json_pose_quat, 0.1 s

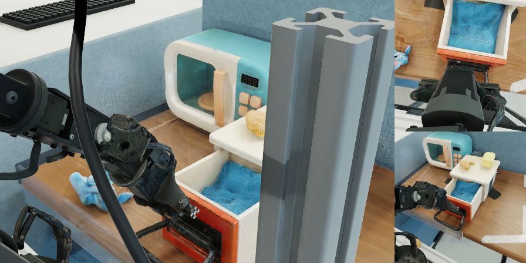R 183 18 79, 53 9 -84, 18 -98 1, 0. Camera -95 -305 403, 62 62 -47, 71 -71 0
{"arm": {"position": [0.183, 0.018, 0.079], "rotation": [0.021, -0.955, -0.087, -0.281], "gripper": 0.000}}

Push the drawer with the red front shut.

{"arm": {"position": [0.184, 0.016, 0.076], "rotation": [0.023, -0.956, -0.084, -0.279]}}
